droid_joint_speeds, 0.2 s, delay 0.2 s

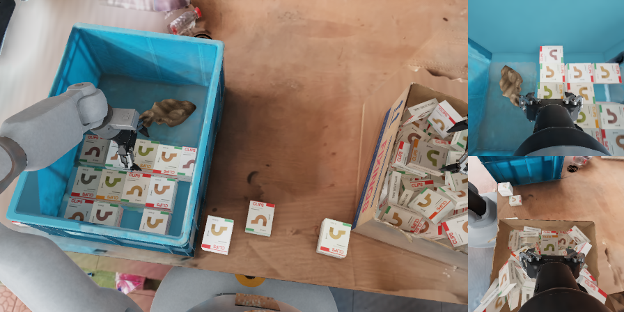R joints -104 -43 35 73 66 6 -66, 495 -434 225, 8 33 -94, 97 -23 0, 102. L joints 123 44 -47 -85 -52 -3 47, 469 331 57, 0 -26 -97, -100 3 0, 101. Camera 82 34 1177, 34 4 -94, 11 -99 0

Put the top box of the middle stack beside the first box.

[0.00, 0.00, 0.00, 0.00, 0.00, 0.00, 0.00, 0.00, 0.00, -0.01, -0.01, 0.01, 0.00, -0.01, 0.01, 0.51]
